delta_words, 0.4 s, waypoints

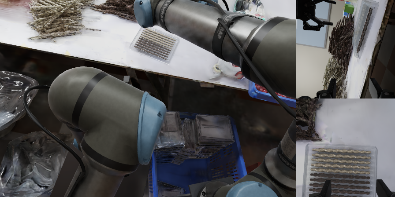R 138 619 642, 6 98 20, 95 1 -32, 70. L -5 681 400, 3 9 100, 19 98 -10, 52. Camera 745, 9 89 44, 99 -10 0

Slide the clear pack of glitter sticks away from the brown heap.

R left 17 down 40 away 39 tipnear 2 cw 4 close 1 L right 60 down 50 away 25 tipaway 6 cw 8 tipleft 10 open 1
